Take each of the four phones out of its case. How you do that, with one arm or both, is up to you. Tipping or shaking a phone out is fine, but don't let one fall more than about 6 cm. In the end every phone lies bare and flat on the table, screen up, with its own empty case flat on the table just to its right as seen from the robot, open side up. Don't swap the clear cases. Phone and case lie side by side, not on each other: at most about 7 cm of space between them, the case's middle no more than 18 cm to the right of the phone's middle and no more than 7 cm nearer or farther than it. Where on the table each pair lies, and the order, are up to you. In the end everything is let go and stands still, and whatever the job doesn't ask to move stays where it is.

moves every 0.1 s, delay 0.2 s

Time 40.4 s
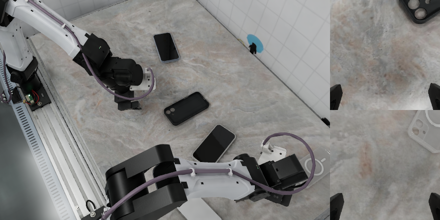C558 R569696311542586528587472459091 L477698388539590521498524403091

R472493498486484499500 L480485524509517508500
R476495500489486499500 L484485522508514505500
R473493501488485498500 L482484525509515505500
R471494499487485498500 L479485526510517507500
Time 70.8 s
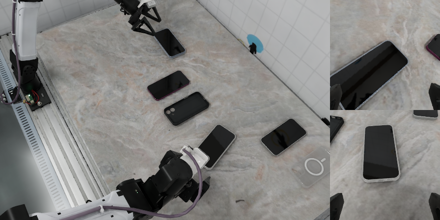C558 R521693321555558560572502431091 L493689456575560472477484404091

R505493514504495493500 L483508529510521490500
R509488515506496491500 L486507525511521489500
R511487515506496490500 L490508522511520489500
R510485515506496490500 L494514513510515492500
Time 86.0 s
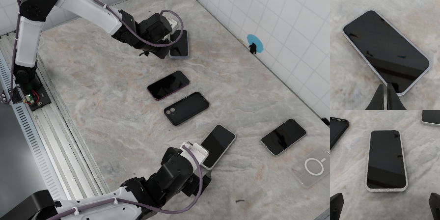C558 R523695326555555563576500434091 L503700444550571550570502428004

L502475511499534497500
L500477510498535498500
L498479510498535498500
L496480509497536498500
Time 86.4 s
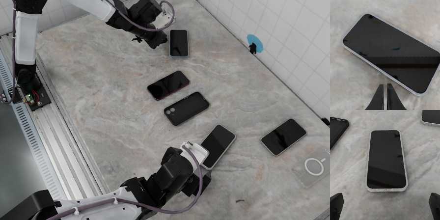C558 R523695326555555563576500434091 L501700451558575533548501412004

L497481509497536498500
L499482510496536498500
L498491507495536499500
L493503504493536502500
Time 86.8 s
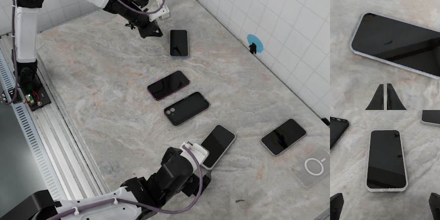C558 R523695326555555563576500434091 L497697459563577513522498402004

L491511502493537503500
L491511502494537502500
L499511503498531499500
L505513503501525497500
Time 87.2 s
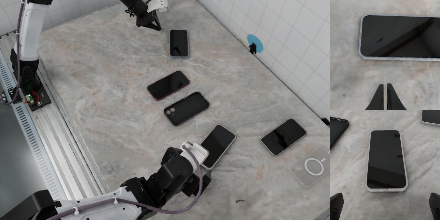C558 R523695326555555563576500434091 L496701467560579492493495400004

L509522498502517497500
L512529496502511497500
L520523492499507499500
L531513492497504500500
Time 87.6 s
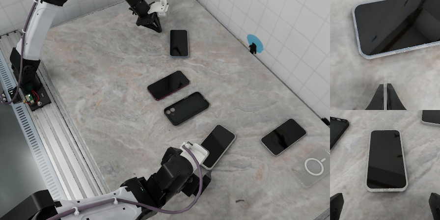C558 R523695326555555563576500434091 L496710469556581483476496403004

L540513493496503503500
L541512492495502505500
L538513488494501506500
L537513483493500507500
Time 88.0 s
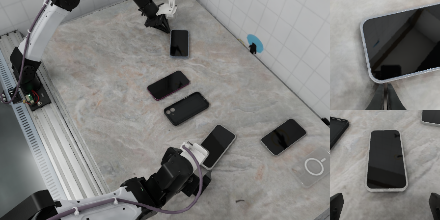C558 R523695326555555563576500434091 L509710472559579484472501404004

L533506481495500505500
L530499483496499503500
L515479490499497499540
L506458498502494495540
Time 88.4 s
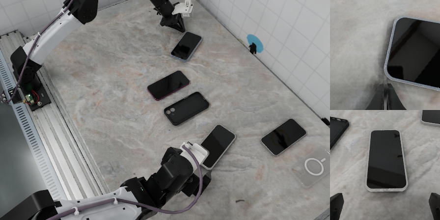C558 R523695326555555563576500434091 L522710472559579484472502404003

L500454494503488491540
L503445492506482486540
L507439487508477481539
L513435487509474477520
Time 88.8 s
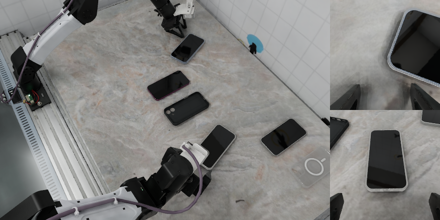C558 R523695326555555563576500434091 L517709469557581488481500402071

L510436484509472477506
L506440483507470477500
L502443481506468477500
L500445481506467477500
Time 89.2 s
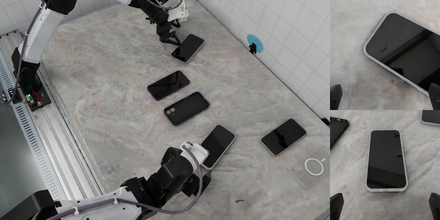C558 R523695326555555563576500434091 L513704459563577507503506400091

L498447480506467477500
L495448480505466477500
L492453479504466478500
L490457479504466478500
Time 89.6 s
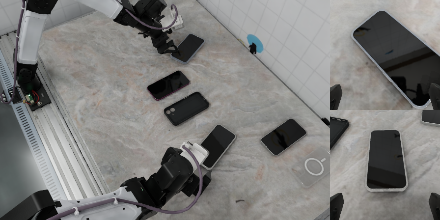C558 R523695326555555563576500434091 L508701447564572527529509405091

L494460489503473480500
L495464491502474481500
L496466492501475482500
L494468490501476482500
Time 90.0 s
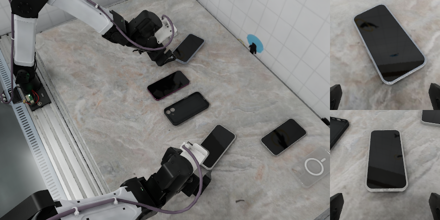C558 R523695326555555563576500434091 L504699437561566543551509414091

L497470490501481484500
L501475499500486486500
L504479508500489488500
L506484509500491489500
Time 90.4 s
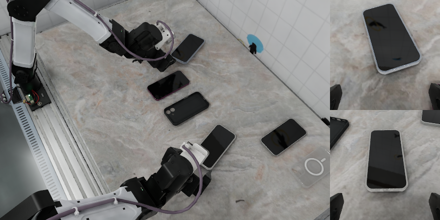C558 R523695326555555563576500434091 L502698432557562553564506423091

L508487509500493490500
L510490508500494491500
L510493508500495492500
L511495508501495493500
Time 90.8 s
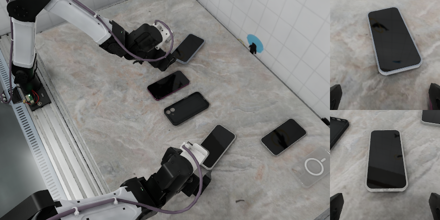C558 R523695326555555563576500434091 L502698433557561555567504426091

L512493509501495492500
L512489508501495491500
L513484508501495491500
L512481508501495490500
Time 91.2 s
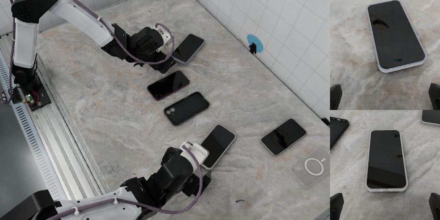C558 R523695326555555563576500434091 L502702433555562555568505427091

L512481508501496491500
L511483507501496491500
L511483507501496492500
L511483507501496492500
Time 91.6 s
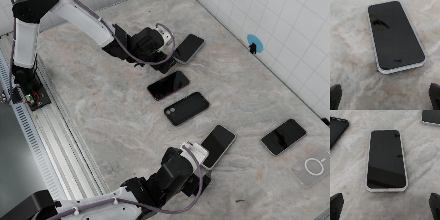C558 R523695326555555563576500434091 L503701433556562556568504427091

L511483507501496492500
L510484507501496492500
L510485507501496492500
L509486506501497493500
L507488506501497494500
L507489506501497494500
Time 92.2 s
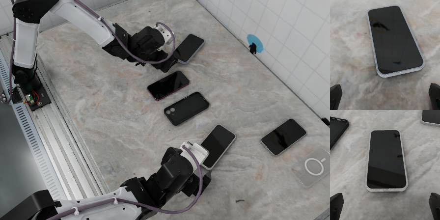C558 R523695326555555563576500434091 L503700434556561556569503428091

L507489506501497494500
L507489505501497494500
L507489505500498494500
L507489505500498494500
L507490505500498495500
L507490504500498495500
L507490503500498495500
L507490503500498495500
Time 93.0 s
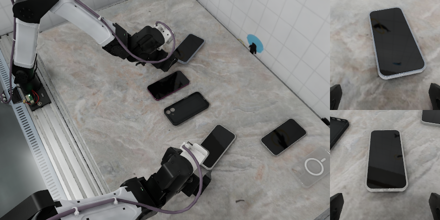C558 R523695326555555563576500434091 L504700434556560557570502428091

L507490503500498495500
L506490503501498495500
L506491503501498495500
L505492503501498496500
L505493503500499496500
L505493502500499496500
L505493502500499496500
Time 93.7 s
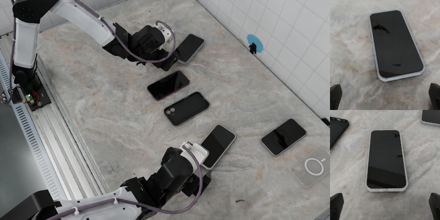C558 R523695326555555563576500434091 L504699434557559557570502429091

L505493502500499496500
L505493502500499496500
L505493502500499496500
L504493502500499497500
L503495502
L502497502
L501498501
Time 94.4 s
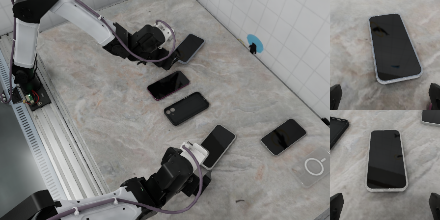C558 R523695326555555563576500434091 L505698435558558557571500429091

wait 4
R502500502501500499500 L500501501501498500500
R504499504 L501502502502496501500
R507504506500499499500 L503505501502494501500
R509509508 L505508498502493502500
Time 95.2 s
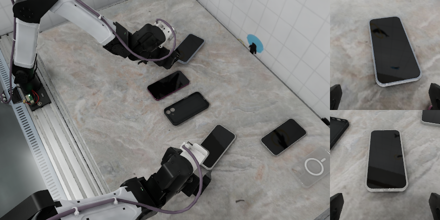C558 R523695326555555563576500434091 L506697435557557559572499430091

R511510510500499499500 L503512497501493503500
R513507512501499498500 L502515494500493505500
R514504513501499497500 L500517492500493506500
R516501514501499496500 L500517493500492506500
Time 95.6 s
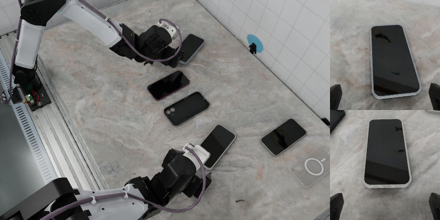C558 R524702327552560561576502435091 L510698437555554564577498436091

R517498515502499495500 L500518492500492507500
R518498516503499494500 L500518493500492507500
R517500515503500494500 L500522499499495507500
R518500515503500494500 L499525504499498506500
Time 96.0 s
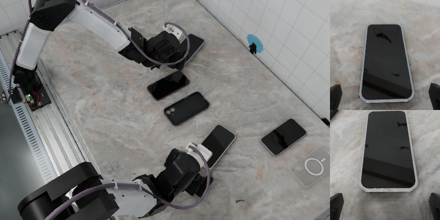C558 R526706329550561561577502436091 L514700436550554567582496442091

R518499516503501494500 L499528510500499507500
R520498516503501494500 L502528512500500506500
R516501512503501495500 L502526511500500504500
R512504508502501496500 L501523506500501503500
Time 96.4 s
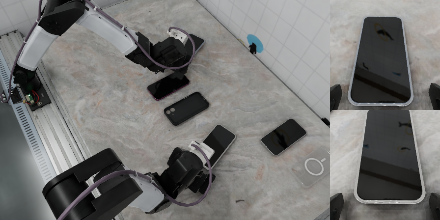C558 R528709333550561562577501437091 L516707437546556568583498445091

R508507504502501497500 L500520499500503503500
R505510502 L499521496499503503500
R503510500 L497522496499503504500
R499509498498501502500 L495522495498503506500
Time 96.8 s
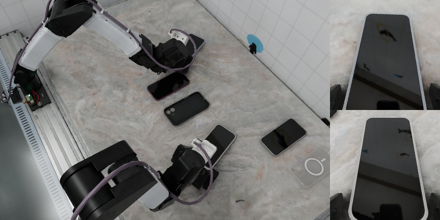C558 R531709335552556564577500437091 L517709440546554570584497446091

R496507496497500503500 L494523495498504507500
R496507496496500503500 L493520495498504508500
R496508496496500503500 L492517495498503508500
R496508496496500503500 L492514495498503508500
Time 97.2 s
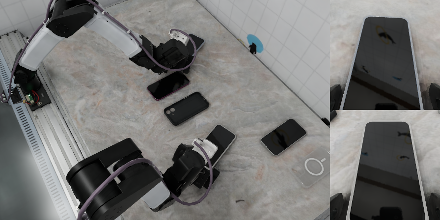C558 R531709336553555565577501437091 L518709440547553570584496447091

R497508497497501503500 L492514495498503508500
R497507497497501503495 L492514495498503508495
R497508497497500503495 L492514495498503508495
R497507496497500503494 L492514495498503508494
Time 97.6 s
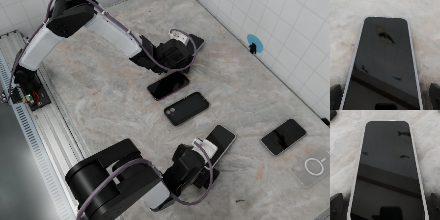C558 R531709336552556564577501437090 L518709440547553570584496446090

R497507496497500503494 L492514495498503508494
R497508496497501503494 L492514495498503508494
R497508496497501503494 L492514495498503508494
R498507496497501503494 L493513495498503507494
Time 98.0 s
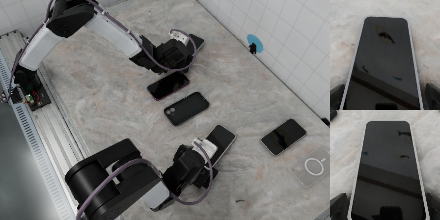C558 R531709336552556564577501437081 L518709440547553571584497446081

R497507497497500503494 L494512495498503506494
R497508497497500503494 L495511495497503505494
R497507497497500503494 L495511494497502505494
R497507497497500503495 L495511495497502505495
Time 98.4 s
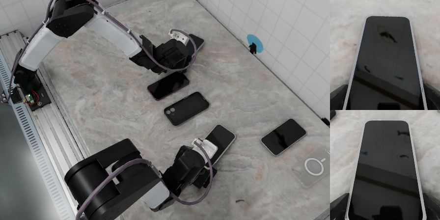C558 R531709335553556564577501436075 L517709441546553571584499446076

R497508497497500503495 L495511495497503505507
R497507497497500503507 L495511495497503505500
R497507497497500503500 L495511494497503505500
R497507497497500503500 L495511494497502505500
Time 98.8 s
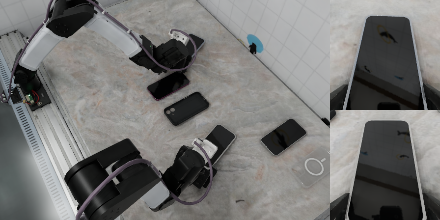C558 R531709335553556564577501436075 L517709441546554571584499446075

R497507497497500503500 L495511494497502505500
R497507497497500503500 L495511495497503505500
R497508497497500502500 L495511495498503505500
R497507497497500502500 L495511495498502505500
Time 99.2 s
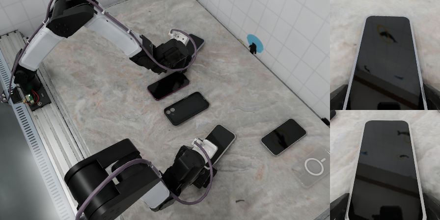C558 R531709335553556564577501436075 L517709441546554571584499446075

R497507497498500502500 L495511495497502504500
R497507497498500502500 L495511495497502504500
R497507497498500502500 L495511495498502505500
R497507497498500502500 L495511494498503505500
R497507497498500502500 L495511495498502505500
R497507497498500502500 L495511495497502505500
R492502492492500506500 L490497493493501507500
R487497486487499510500 L484483491489501510500
R485494484486499511500 L481478491487500510500
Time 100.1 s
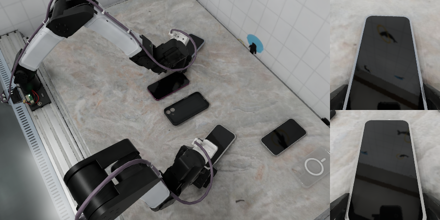C558 R531709335552557563577501436075 L517709440546554571584499446076

R488488482482497507500 L476472488482498508500
R495480484479494502500 L475466489479495504500
R499473483476491499500 L474460490476492500500
R500467482474489497500 L474455491475490497500
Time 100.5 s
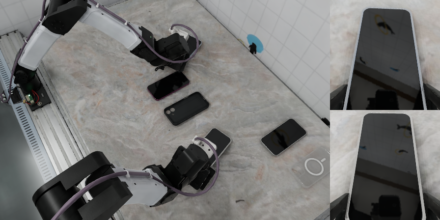C558 R527706331544572554578499438075 L513707437539569560584499446076

R502464482474487495500 L474452491474488495500
R503461481475487494500 L475449490474487494500
R504460481476486493500 L476447489475487493500
R505458481477486493500 L476445488475488492500
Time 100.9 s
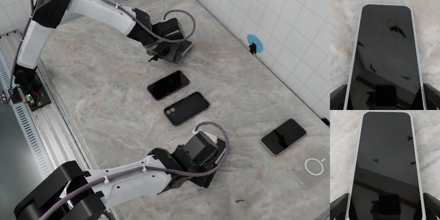C558 R526699325536586536585486449075 L504701435532584544589489456076

R506458481477486492500 L476445487475488491500
R508457481477487492500 L477444486475488490500
R508460480477487492500 L477445486475488490500
R508463479476487493500 L477446485475489490500
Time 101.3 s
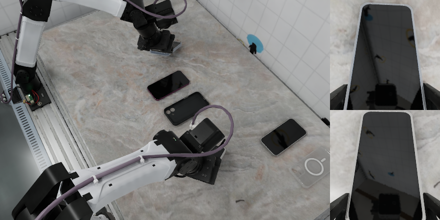C558 R525689318532593518591475466075 L496693432528593524594479472075

R508468478475487494500 L476448484475489490500
R508472477474488495500 L475450483475490490500
R508473476474488495500 L473454482474490491500
R509472476474488495500 L470458480473491492500
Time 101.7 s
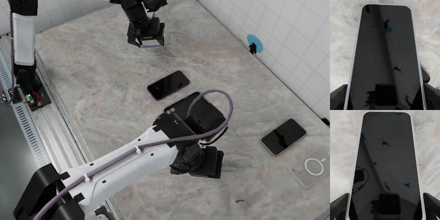C558 R525680312533595500593468484075 L488684429530595505595470490075

R510472476474488494500 L467464479473491493500
R510473476474488494500 L466467478472491494500
R510474476474488494500 L467467477472492493500
R510475475473488494500 L469466477472492493500
